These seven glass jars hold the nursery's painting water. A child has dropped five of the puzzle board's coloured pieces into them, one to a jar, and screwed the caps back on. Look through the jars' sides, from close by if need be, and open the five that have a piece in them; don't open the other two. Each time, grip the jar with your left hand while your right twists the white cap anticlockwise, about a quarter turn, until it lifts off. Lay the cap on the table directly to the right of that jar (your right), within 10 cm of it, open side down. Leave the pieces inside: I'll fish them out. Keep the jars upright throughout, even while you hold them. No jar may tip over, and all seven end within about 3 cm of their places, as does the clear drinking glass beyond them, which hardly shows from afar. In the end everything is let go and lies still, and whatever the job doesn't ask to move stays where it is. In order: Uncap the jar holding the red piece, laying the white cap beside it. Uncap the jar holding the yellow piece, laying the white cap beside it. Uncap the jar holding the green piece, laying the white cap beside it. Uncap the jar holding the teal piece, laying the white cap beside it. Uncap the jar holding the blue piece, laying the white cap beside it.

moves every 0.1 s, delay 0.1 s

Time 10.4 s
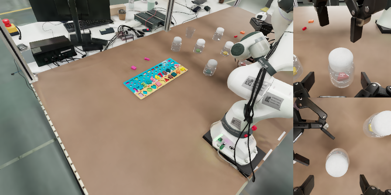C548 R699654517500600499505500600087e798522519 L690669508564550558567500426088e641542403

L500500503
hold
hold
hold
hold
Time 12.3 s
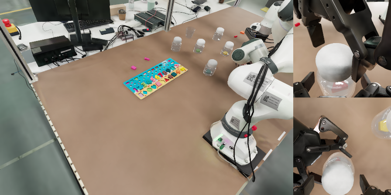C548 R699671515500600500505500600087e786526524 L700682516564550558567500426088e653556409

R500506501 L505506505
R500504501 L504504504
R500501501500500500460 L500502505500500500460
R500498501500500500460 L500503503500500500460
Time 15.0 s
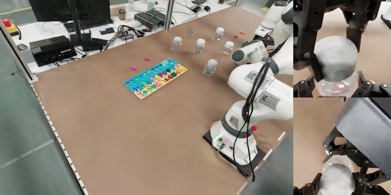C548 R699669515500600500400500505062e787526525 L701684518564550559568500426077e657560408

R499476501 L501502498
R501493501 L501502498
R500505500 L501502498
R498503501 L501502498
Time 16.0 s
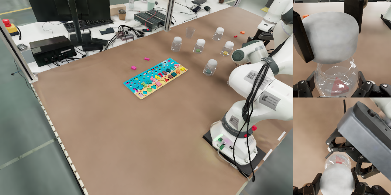C548 R699662516500600500400500506062e793524521 L702684518564550559568500426077e657560408

R530497525500512500490 L500502498
R529497522500512500490 L500502498
R522499517500510500490 L500502498
R518511515500511501490 L500502498
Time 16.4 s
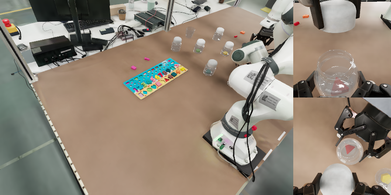C548 R710661525501600500403501523062e801522516 L702684518564550559568500426077e657560408

R516523512500513501490 L500502498
R512523510499510501490 L500502498
R503525505500509500490 L500502498
R497529500500511500490 L500502498
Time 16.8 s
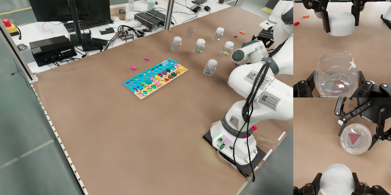C548 R716668530500600500408500538062e800522518 L702684518564550559568500426077e657560408

R497532498500510500490 L500502498
R498529500500509501490 L500502498
R498521502501508501490 L500502498
R498520500500507500490 L500502498
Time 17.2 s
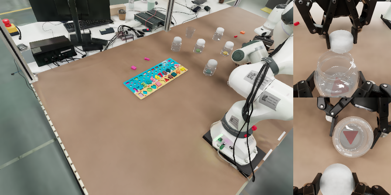C548 R716680529500600500414500551062e790525527 L702684518564550559568500426077e657560408

R498518500499506500490 L500502498
R498513501500505500490 L500502498
R499511499501505501490 L500502499
R499509499500504501490 L500502498
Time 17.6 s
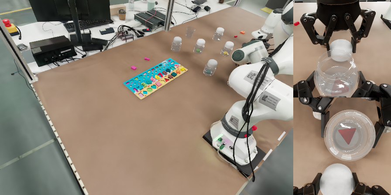C548 R715686529501600500419501559062e783528532 L702684518564550559568500426077e657560408

R499509501500504500490 L500502498
R499508501500504500490 L500502498
R498508499500504500490 L500502499
R499507499500503500490 L500502499
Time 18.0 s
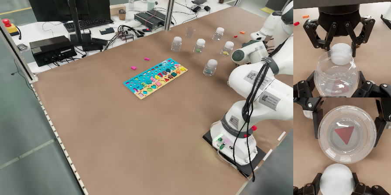C548 R715689529500600500423500564062e780530534 L702684518564550559568500426077e657560408

R500505501500501500526 L500502498
R499503501500500501526 L500502499
R499501500500501501526 L500502498
R500501500500501500519 L500502498
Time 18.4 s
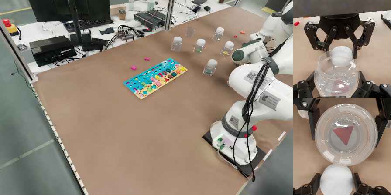C548 R715691529500600500424500565073e779530534 L702684518564550559568500426077e657560408

R500501500500500500510 L500502498
L500502499
L500502499
L500502498
L500502498
L500502499
R500490499 L500502499500500501514
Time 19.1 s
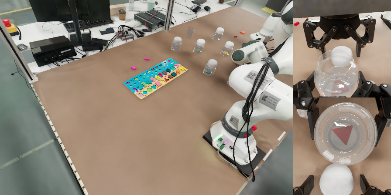C548 R715691529500600500424500565087e780530534 L702684518564550559568500426077e657560408

R500479500 L500502498500500501511
R501466501 L500502499499500501511
R502462500 L501500500500500500506
R501472499 L500496502
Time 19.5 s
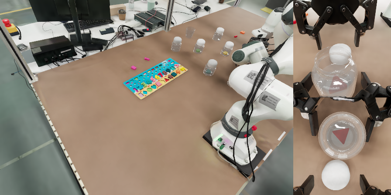C548 R714682530499600500424499565087e786526530 L702685517564551558568500426088e658560408

R496474502499505499500 L494492496
R491473505499510499500 L488488491e498487490
R490474505500508499500 L488486491e499486489
R485477506500511499500 L484481485
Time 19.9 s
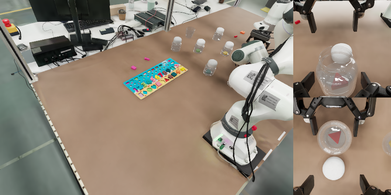C548 R711670531500600500430500571087e794523523 L699683516563550559568500427088e657557407

R477481511499517500500 L477477479
R470484515499517500500 L467472485
R473490513500514499500 L467474495501501498500
R477496509500512499500 L471482503
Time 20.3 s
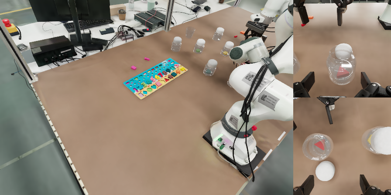C548 R701663536499600500447500585087e794523524 L689674510563550559568500427088e652548402

R477494511500512499500 L475490513501501498500
R476492512500512499500 L479492523e498505508
R476494511500512499500 L480495531502500499500e501512513
R486497506500507499500 L488500519
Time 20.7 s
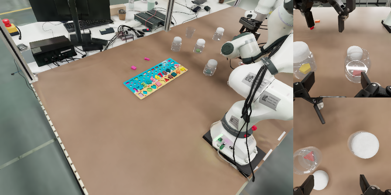C548 R691660540500600500464500593087e788526529 L678671517565548559568500426088e648547404

R486496506500507499500 L490498518501500499500
R482494508501511500500 L487497524501500498500
R475493511500512500500 L481497535
R485498507500507499500 L487500522
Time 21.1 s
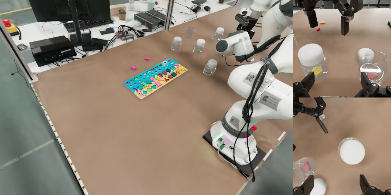C548 R684658544499600500477500597087e784528533 L673670526565546560568500427088e648552409

R488497505500507499500 L492498517501501499500
R488495505501509500500 L493496516
R485495506500508500500 L488498520502500499500
R489498505500507499500 L490499517
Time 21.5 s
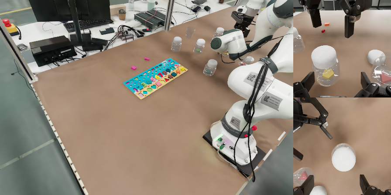C548 R678657547499600500489500599087e781530535 L668671534566545560567500426088e647556413

R491498503500505499500 L495498511
R493496502500505500500 L496497510
R495498502500505500500 L495498509501500499500
R496499502500504499500 L495498509
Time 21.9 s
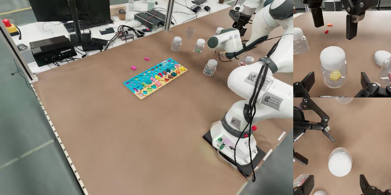C548 R674656549500600500497500600087e778531537 L666671538566544561567500426088e646559416

R495499501500504499500 L496498508
R494498501500505500500 L496497508
R496498502500505500500 L496497507
R498499501 L497498505
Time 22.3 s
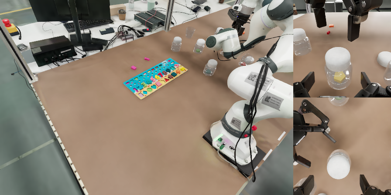C548 R672656549500600500504500600087e777532538 L664671541567543561567500426088e645561417

L498498503
L500497501
L500497501
L500497501
L500497501
L499497501
L499497501
L499498500
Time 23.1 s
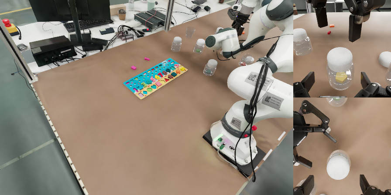C548 R672656550500600500505500600087e777532538 L664671542567543561567500426088e645561418

hold
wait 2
R501511499 L507508505
R501523499 L513517510
R500531499 L517523516
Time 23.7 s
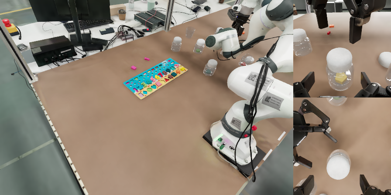C548 R672658549501600500505500600087e776533538 L665672542567543560567500426088e645563419

R499527501 L514521516
R499518501 L511513514
R499513500 L508510511
R499512500 L507510509
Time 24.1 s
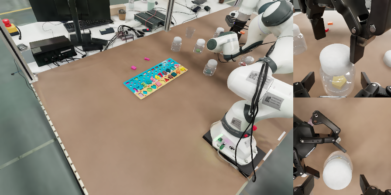C548 R673667549501600500505500600087e772536541 L671679547567543560567500426088e648571422

R499508501 L504507506
R499507500 L503505505
R499507499 L503504505
R499508500 L505505506
